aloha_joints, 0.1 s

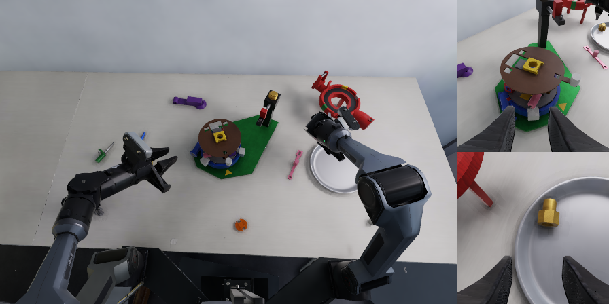R joints 12 113 -70 -40 51 107, 401 -291 87, 27 -44 -86, -89 -45 -5, 42. L joints 11 61 -28 -72 48 101, 261 196 231, 63 -59 -51, -69 -72 -2, 27. Camera -17 24 871, 42 2 -91, 5 -100 0
[0.192, 1.058, -0.486, -1.261, 0.832, 1.766, 0.27, 0.218, 1.977, -1.225, -0.694, 0.895, 1.871, 0.42]

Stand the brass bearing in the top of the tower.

[0.192, 1.058, -0.486, -1.261, 0.832, 1.766, 0.27, 0.130, 2.063, -1.268, -0.679, 0.907, 1.875, 0.42]
